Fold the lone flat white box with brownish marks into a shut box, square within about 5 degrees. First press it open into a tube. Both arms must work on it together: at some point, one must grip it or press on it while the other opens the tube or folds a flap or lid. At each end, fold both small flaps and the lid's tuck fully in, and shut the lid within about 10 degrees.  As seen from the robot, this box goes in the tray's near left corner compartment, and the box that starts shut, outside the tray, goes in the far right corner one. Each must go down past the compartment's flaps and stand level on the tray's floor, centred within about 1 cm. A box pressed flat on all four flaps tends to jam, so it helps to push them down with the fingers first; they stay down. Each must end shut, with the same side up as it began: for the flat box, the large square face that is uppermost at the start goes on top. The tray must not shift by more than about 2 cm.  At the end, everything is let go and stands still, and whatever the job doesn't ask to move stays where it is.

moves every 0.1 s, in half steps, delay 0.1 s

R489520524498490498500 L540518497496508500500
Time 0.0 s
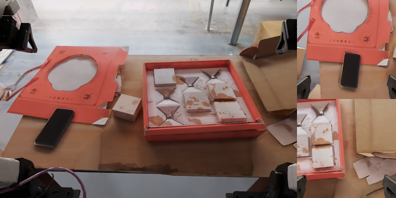C546 R591568360502588548600499496090 L413568368499586550600504496090

R478540547494478497500 L580536496494516503500
R468558568491468495493 L612552492490520503494
R465564577489462495493 L613554488492518503494
R465560577493462495492 L604548491494512503493
R463554577495460495500 L602546493494510503500
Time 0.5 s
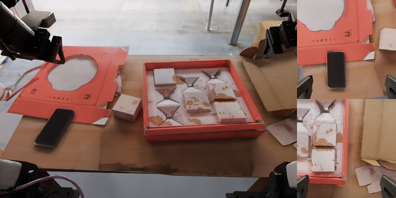C546 R587579371497591541599498512082 L436578366507590543597503476083

R459554576496458497494 L602546495495510505494
R457554578496458497500 L605554499493512505500
R457550580498458498494 L605562499491512505494
R456542582500456498500 L605562499491512505500
R455540580500456498494 L607558499493512505495
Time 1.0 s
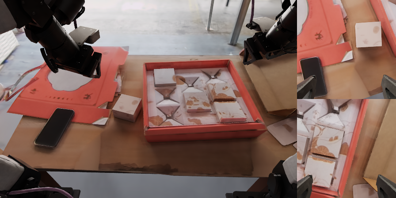C546 R581593385491594533594497534073 L460588364512592536592504461074

R453542578498456498500 L609558499493512505500
R453546576496456499494 L609556501493514505495
R453548574494456501500 L611552502494514503500
R452550572494456501494 L615544504496516500494
R452552566492456499500 L617542504496518500500
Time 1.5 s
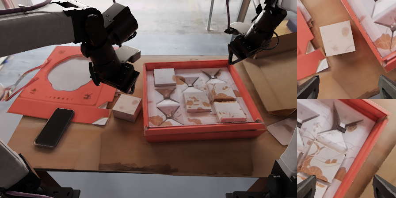C546 R575604403487595527583496556065 L484601363513595527585503448067

R454546552490460499494 L619544501494518501494
R457542540488464501500 L619548499492520501500
R464532523488470501500 L606544495492518501495
R469526510486476502500 L592540493490516501500
R475516495488482503500 L567528492492512501500
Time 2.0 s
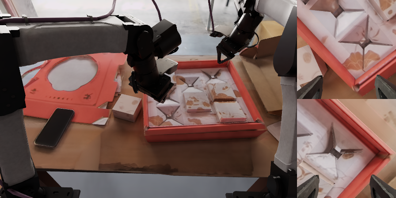C546 R570612415485596523572495570060 L507611363515596522577502436059

R478510487488486503500 L549522492492510503500
R481506480491490505500 L525514491494506503500
R482504482491492505500 L509508491494504503500
R482506484493494505500 L499508490495502505500
R482506484493494505500 L497506492497502504500
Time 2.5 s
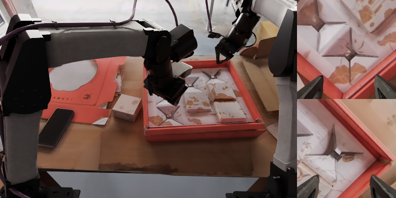C546 R569613415484597521569496572060 L514613363517596521575501434059

R484506488493496505500 L497506492497502504500
R489504491494496503500 L497506492495502505500
R495504495 L497506492497502504500
L497506494
L497504494
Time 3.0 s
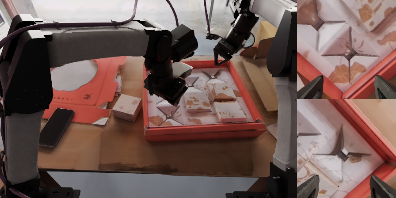C546 R567613413482597517567499574060 L514613363516597520575501434059

L498504496
hold
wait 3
R498516500493500493500 L502520502491500507500
R496534499486500486500 L506540501484498514500
R494548499481500478500 L510554503478498519500
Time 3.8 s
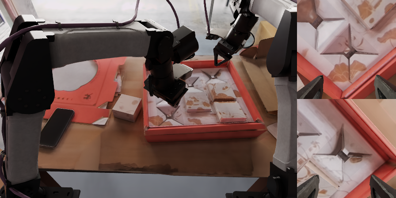C546 R567614414483597516567500575060 L515616363513598517574501433059

R497558492476500473500 L506556501476498521500
R503558490476502471500 L502550500474496521500
R508552487476504469500 L502544498474496521500
R512552486481506476500 L495544495480496517500
R516550486488506481500 L485544492487496512500
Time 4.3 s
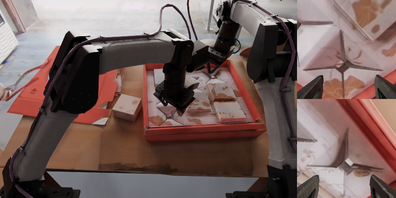C546 R563626415496600504564500577060 L520628364501600503574501433059

R518544486492506487500 L479538491491496507500
R517540492497506490500 L485532496496496502500
R513526504503506494500 L494526503
R511516509505506495500 L497522506
R511506509505504495500 L497512508
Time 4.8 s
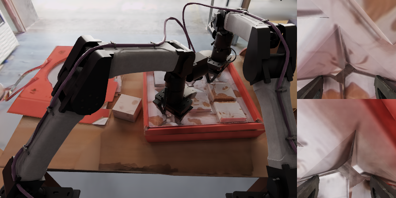C546 R564635412499600498565502576060 L517635362497600500574502433059

R511504507505504495500 L497514506
R511506507505504495500 L495516505
R511510505503504496500 L494520503
R511508505503504496500 L492522503
R511504505503504496500 L492518501
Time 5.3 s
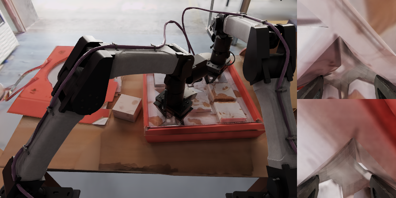C546 R564637412499600499565502576060 L518637362499600501574501433059

R510502503503504496500 L490514499
R510500503503504496500 L490514499
R510498501503504496500 L490514499
R508494501501504496500 L490514499
R506492501 L492512499
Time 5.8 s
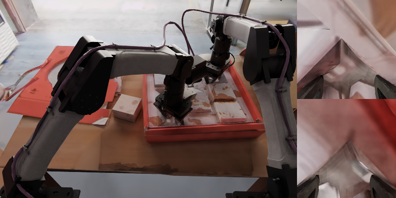C546 R565639413500600499565501576059 L518638363499600501574501433059

R506492501 L494508497
R506492501 L494506497
R504492501 L496506497
R504492501 L496504497
R504492501 L497502494
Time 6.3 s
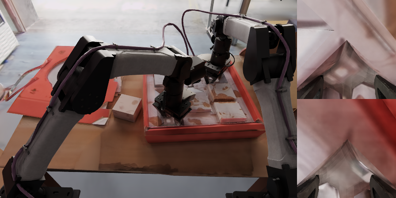C546 R565639413500600499566501575059 L517639363499600501575501433059

R504492500 L497502494
R502492500 L498502496
R502492500 L498502496
R502492500 L498502496
R500494500 L498502496
